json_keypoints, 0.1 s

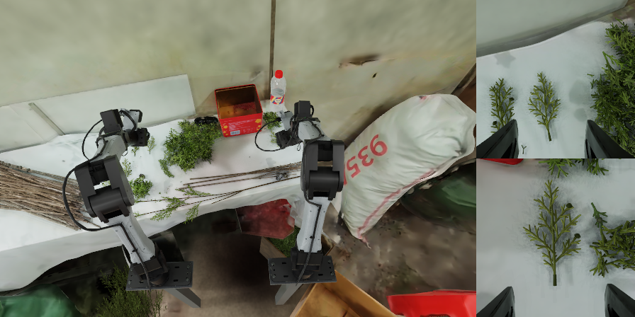R 488 -234 71, 47 19 -86, 35 -94 -1, 63. L 497 337 132, 71 -9 -70, -12 -99 1, 49. Camera -192 -45 938, 57 1 -82, -3 -100 -3
{"right": {"points": [431.5, -256.3, 174.6, 473.4, -194.9, 71.8, 502.6, -272.2, 70.7]}, "left": {"points": [411.5, 347.4, 215.6, 492.9, 302.4, 132.4, 501.1, 370.8, 131.9]}}

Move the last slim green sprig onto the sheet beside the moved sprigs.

{"right": {"points": [436.3, -251.8, 168.3, 479.7, -190.2, 66.4, 508.7, -266.6, 65.3]}, "left": {"points": [412.4, 347.4, 213.5, 493.6, 302.4, 130.0, 501.8, 370.9, 129.6]}}
